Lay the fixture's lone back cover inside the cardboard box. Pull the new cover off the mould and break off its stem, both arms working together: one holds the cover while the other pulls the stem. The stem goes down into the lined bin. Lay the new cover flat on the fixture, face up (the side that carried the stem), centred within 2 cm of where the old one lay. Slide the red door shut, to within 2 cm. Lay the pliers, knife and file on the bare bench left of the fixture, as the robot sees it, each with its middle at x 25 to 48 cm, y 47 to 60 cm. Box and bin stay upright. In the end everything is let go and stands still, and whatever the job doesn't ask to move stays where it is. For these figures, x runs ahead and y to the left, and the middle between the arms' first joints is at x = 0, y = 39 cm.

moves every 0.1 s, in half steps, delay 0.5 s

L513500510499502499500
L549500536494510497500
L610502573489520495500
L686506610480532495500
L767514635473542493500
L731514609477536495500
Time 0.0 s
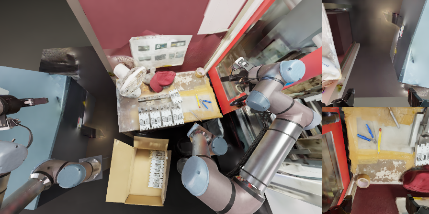C571 R611644348492587548402501481088 L360646302491588546401499484087

L790526605472542495500
L722522569479530499500
L788536561475538500500
L724530538480528500500
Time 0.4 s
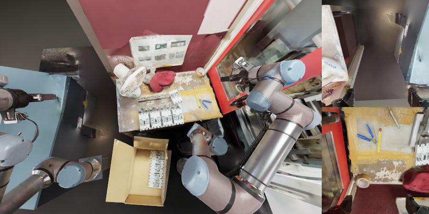C571 R611644348492587548402501481088 L371646309496590543400500491087

L795546523475536503500
L729536510480528503500
L790554488476534508500
L723542482483526506500
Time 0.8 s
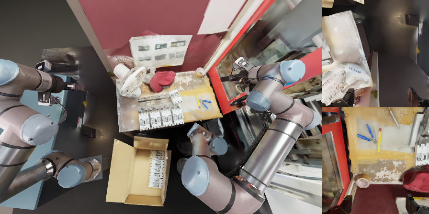C571 R611644348492587548402501481088 L402648323504594533400502507087

L767558457480530509500
L702546461485522507500
L728556439483526509500
L721558429483526509500
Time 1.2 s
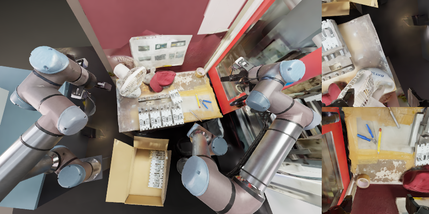C571 R611644348492587548402501481088 L433653327507597524402502521087

L691552431486522509500
L638538447490516507500
L586524463494510503500
L545512479497504503500
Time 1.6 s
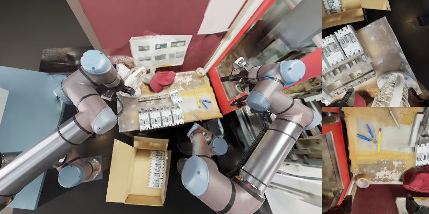C571 R611644348492587548402501481088 L462659323506599515405501532087

L524506490
L511504494
L506502497
hold
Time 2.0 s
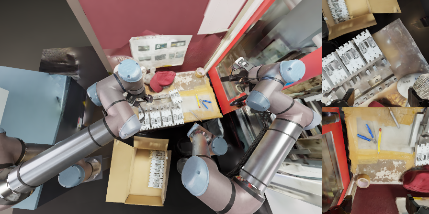C571 R611644348492587548402501481088 L485665316504600509408500540087

hold
hold
hold
L509502508499498499500
